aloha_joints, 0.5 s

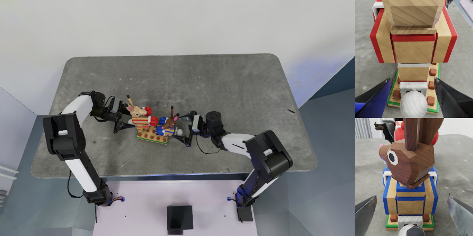R joints 28 97 36 39 -48 -18, 294 -6 120, 21 95 -25, 98 -21 0, 85. L joints 6 110 76 -67 59 105, 334 191 109, -3 -87 -49, -100 3 1, 53. Camera -90 -9 918, 48 0 -88, 0 -100 0
[0.109, 1.927, 1.331, -1.168, 1.027, 1.833, 0.61, 0.485, 1.684, 0.623, 0.689, -0.835, -0.313, 0.97]

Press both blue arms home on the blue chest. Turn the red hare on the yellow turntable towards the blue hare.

[0.277, 1.825, 1.426, -1.413, 0.964, 1.882, 0.61, 0.320, 1.429, 0.600, 0.347, -0.989, -0.440, 0.98]
